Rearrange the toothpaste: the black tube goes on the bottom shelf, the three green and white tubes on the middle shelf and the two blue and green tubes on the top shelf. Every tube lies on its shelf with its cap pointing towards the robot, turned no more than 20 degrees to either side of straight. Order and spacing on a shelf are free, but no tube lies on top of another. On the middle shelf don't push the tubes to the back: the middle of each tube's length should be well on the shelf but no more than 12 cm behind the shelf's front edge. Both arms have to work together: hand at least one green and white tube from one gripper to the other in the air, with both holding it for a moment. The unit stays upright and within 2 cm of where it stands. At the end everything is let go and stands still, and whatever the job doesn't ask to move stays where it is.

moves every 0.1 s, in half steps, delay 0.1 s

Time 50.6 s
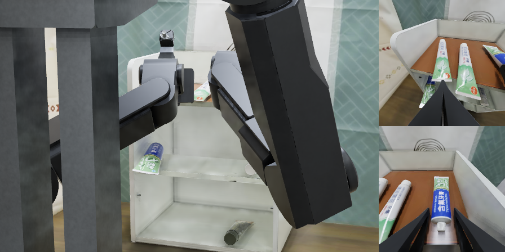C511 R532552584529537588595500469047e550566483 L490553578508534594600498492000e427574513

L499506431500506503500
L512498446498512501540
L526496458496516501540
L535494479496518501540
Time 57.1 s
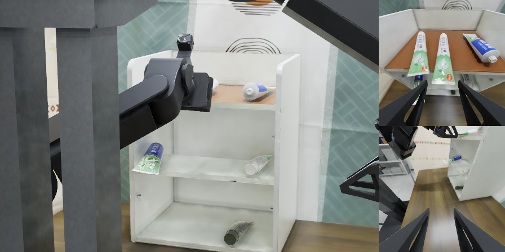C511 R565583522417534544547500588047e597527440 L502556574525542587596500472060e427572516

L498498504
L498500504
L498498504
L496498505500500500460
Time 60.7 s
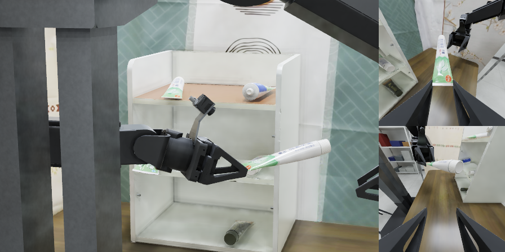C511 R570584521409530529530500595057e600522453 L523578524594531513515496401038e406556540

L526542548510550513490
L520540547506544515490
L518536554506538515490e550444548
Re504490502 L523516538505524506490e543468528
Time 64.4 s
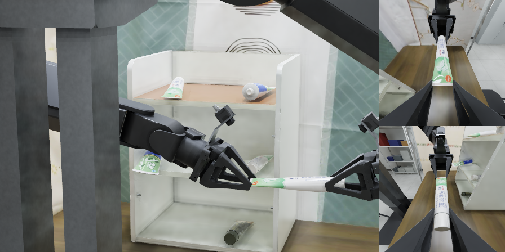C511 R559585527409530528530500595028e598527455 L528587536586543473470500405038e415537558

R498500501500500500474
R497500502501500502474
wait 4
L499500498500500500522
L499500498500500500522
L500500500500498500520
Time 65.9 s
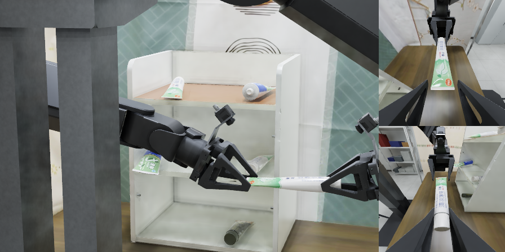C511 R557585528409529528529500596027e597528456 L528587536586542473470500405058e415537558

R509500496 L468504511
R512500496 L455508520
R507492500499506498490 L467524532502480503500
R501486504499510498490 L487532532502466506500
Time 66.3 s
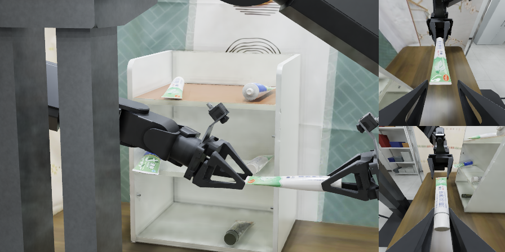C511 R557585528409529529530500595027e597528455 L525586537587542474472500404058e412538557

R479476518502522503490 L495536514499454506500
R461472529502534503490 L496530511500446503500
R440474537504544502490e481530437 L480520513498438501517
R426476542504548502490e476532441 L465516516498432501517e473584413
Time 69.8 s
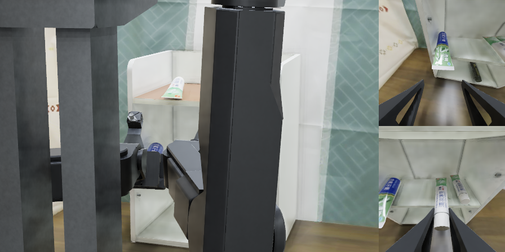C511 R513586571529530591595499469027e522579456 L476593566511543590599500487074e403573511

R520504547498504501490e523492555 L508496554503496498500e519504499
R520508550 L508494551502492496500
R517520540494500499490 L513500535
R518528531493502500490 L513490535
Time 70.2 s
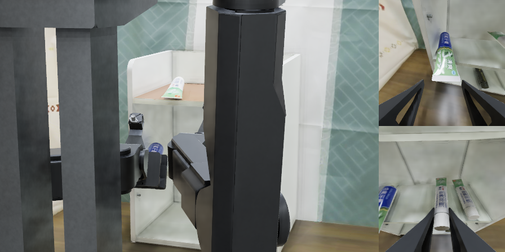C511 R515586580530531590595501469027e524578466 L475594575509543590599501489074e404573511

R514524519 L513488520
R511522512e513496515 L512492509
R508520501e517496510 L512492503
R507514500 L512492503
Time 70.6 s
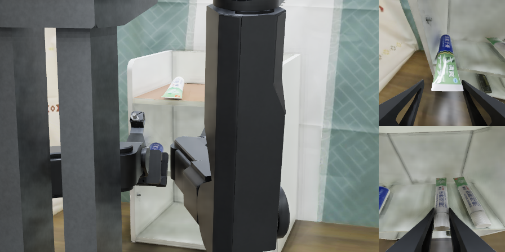C511 R516589584530533590595502468027e525577470 L475594578509542590599502489074e405572513

R512510496 L512490503
R516510495 L512492503
R516508495 L510492503
R516508495 L506496501
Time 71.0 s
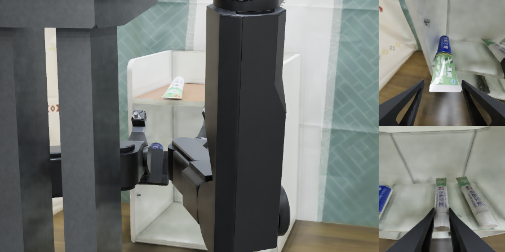C511 R514590585529533590595502469027e525577471 L476593578509542590599501489074e405572513

R514506495500502497516 L503498500500500500460
R508504497499502498516 L503498500500500500460
R503504498497500500515 L501498502500500500460
L500500500500500500460
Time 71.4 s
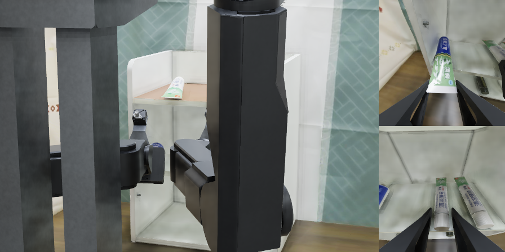C511 R516590584530533590595501468040e526577471 L477593578510542590599500489050e406572513

L500498500500500500460
L502500499500500500460
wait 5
R497498490 L500496500
R493498480 L500490500
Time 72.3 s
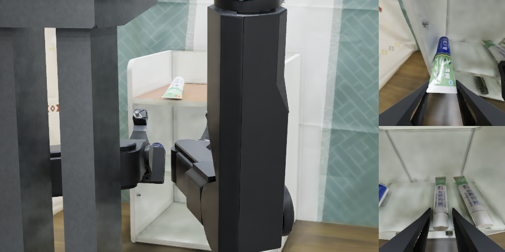C511 R516591584530533589595500468041e526577470 L477593578510542590599500489049e406572513

R485500459 L496478491499506498490
R474502442 L493468483502514499490
R472512431 L491452457505528496490
R475508436500496503500e509506448 L482448439506534498490
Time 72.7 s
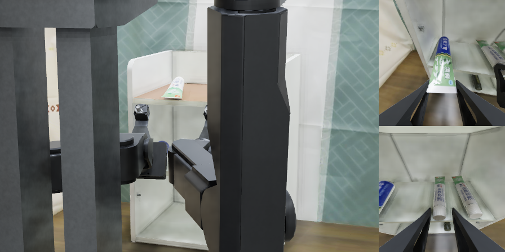C511 R515589578531533589595500468041e528577466 L479589576516543589599498483049e404572514

R500502443501482502523e554498442 L508456420504532499490
R519502441500468503523 L540464413503526500490
R559502432500460500514 L571470411503528500490
R572500429500452500500 L587472406502534499490e533516478
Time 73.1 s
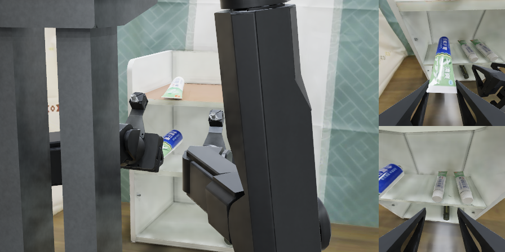C511 R515590569515534593599502484062e540575455 L482582562532541585593502464049e397570514

R597494423500446497500 L593476404502548499490e519508489
R607494419499440496500 L589480405500556497490
R616498414498434494500 L584490415500566500490
R621502415495430494500 L582486437503570498490
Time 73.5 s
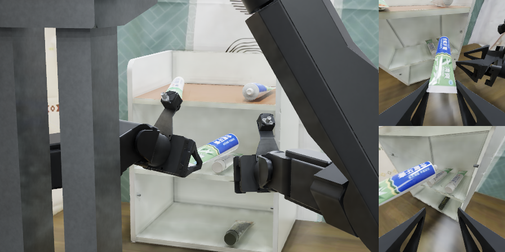C511 R530588554471532590596504529063e572558442 L503579542561542568574501433049e402571515

R633508427496434491500 L571494468507570500490
R635504437497438490500e577392527 L567506480507570502490
R618512438494444492500e547428537 L558520497506568505490
R609508442494450495500 L547532510505568506490e517436590
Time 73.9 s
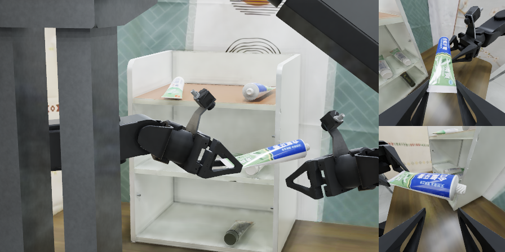C511 R550585537429532563567500574063e595533442 L521577530589539525528499404049e404562531

R589500449496454495500 L525536531506564508490e515430588
R580490461498460497500 L512540546502558509490
R549486469498470497500 L501538559503542508490
R526486478497482500500 L498542561503528508490
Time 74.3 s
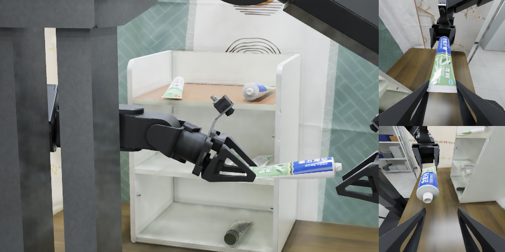C511 R565584526413535535537499593063e599524451 L528581530590540481478501402049e409550547

R510494483499490498500 L498530534499512506490
R500500493 L503516510
R494500499 L502498496
L502494493
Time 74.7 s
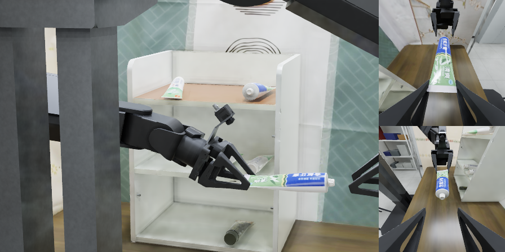C511 R568583523412536530531499595063e601520452 L528587537586544474471501404049e412544553

L502494493
L502496493
L501496494
L501496494
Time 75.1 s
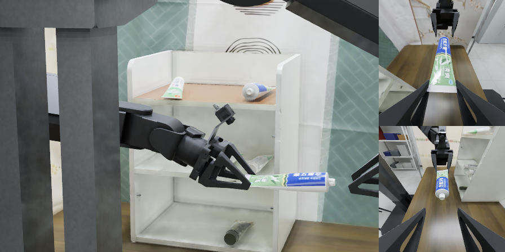C511 R568583523412536530532499595063e601520453 L528587537586543474471500404049e412544553

L499496496
L499498496
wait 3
Le494522482
Le490544463
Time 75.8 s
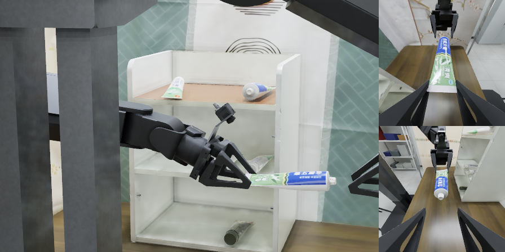C511 R568583523412536530532499595063e601520453 L528586536586543473469500405049e412545552

L504500505e491558447
L504500502e498558444
L502500509e500558440
L496506511e501562430
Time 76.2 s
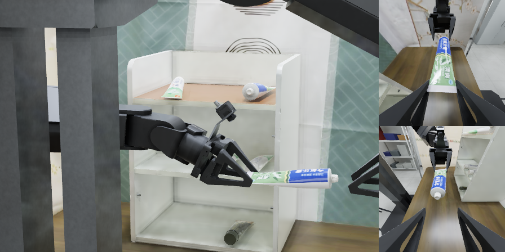C511 R568583523412536530532499595063e601520453 L529585535587541472469500405049e411553545

L494510505e506564424
L497508502e513562421
L495504504e519558419
L494506505e523556416
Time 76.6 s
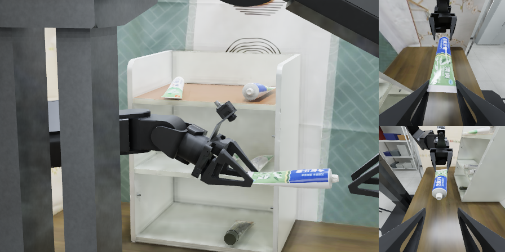C511 R568583523412536530531499595063e601520453 L529585535587542472469501405049e413562535

L491510504e523548423
L494508502
L494508502
L491508502
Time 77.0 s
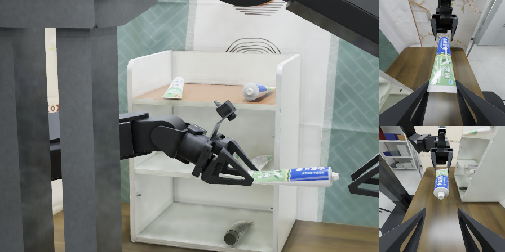C511 R568583523412536530531499595063e601520453 L529585536587541473470500405049e415567526

L495508496
L499504496
hold
hold
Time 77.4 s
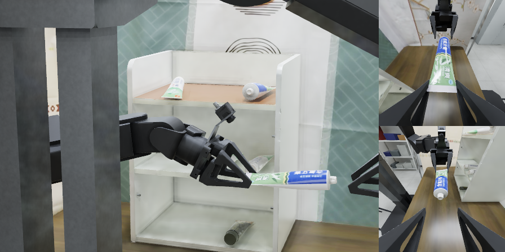C511 R568583523412536530531499595063e601520453 L528586536586542473470500405049e416569524

hold
hold
hold
hold
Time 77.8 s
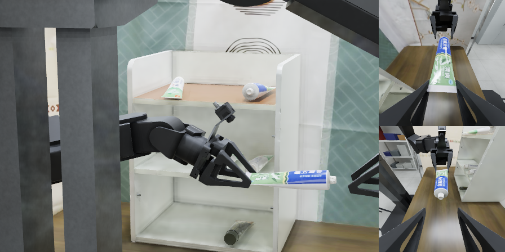C511 R568583523412536530531499595063e601520452 L528586536586543473470500405049e416569524

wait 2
R492500503
R485500503
R469498508500502500500
R460496512500504500500
R447502509
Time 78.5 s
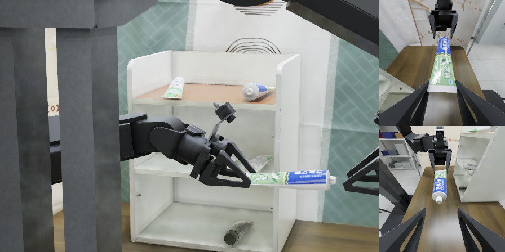C511 R566582525413538531533499594063e601521452 L528586536586543473470500405049e416569524

R438504511
R442504513
R451502511
R470504507
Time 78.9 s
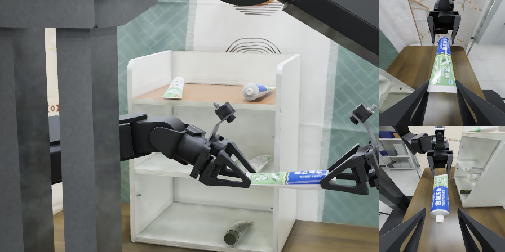C511 R557582527413538531533500594063e599524452 L528586536586543473470500405049e416569524

R481504501e500502503
R492506499e501498502
R495506494
hold
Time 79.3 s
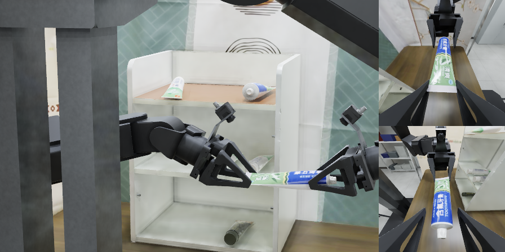C511 R552583528412536530533501594063e599526452 L528586536586543473470500405049e416569524

hold
R501500502500502500460
R501500502500502500460
R501500502501500502460
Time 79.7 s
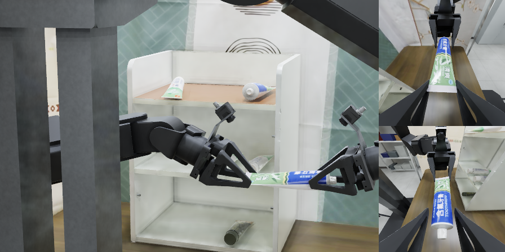C511 R552583528412537530533501594043e599526452 L528586536586543473470500405049e416569524

R501500502500500500465
R503502500500502500465
R503502500500502500465
hold
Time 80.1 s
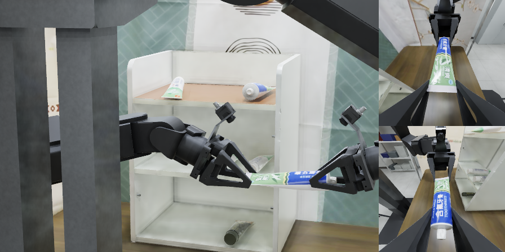C511 R552583528412537531533501594035e599526452 L528586536586543473470500405049e416569524

hold
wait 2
L498500501500500500522
L498500501500500500522
L498500501500500500520
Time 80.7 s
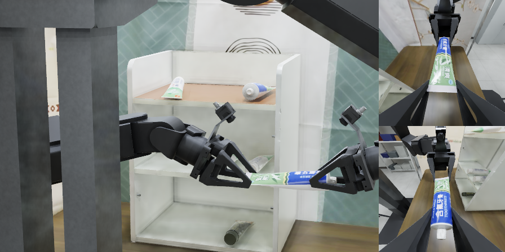C511 R552583528412537531533501594035e599526452 L528586536586543473470500405050e416569524

hold
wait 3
R502500499 L491500504
R503500498 L482500506
R506500498 L468502511
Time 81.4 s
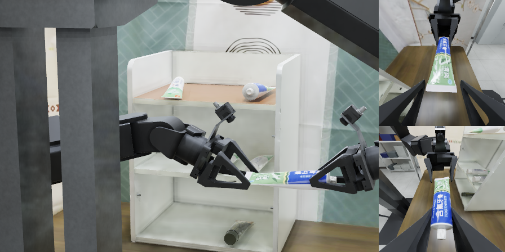C511 R552583528412536531533500594035e599526452 L528586536586542473470500405069e415569524

R506500498 L452502516
R494486499501500502490 L435500520500488503500
R484472502502500503490 L429490518501480502500
R466450511505506506490 L426474515503468500500
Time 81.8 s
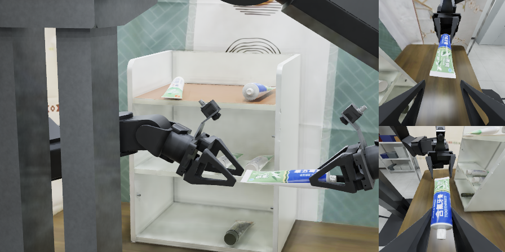C511 R552582529412536531534500594035e599526452 L522585539587542475472500404069e410569523

R450434520506512508490 L429462518503456500500
R435422523508520507490 L424442519502446496492
R426418527506526505490 L417436519503440498492
R415412526508532504490 L409432525506432498495
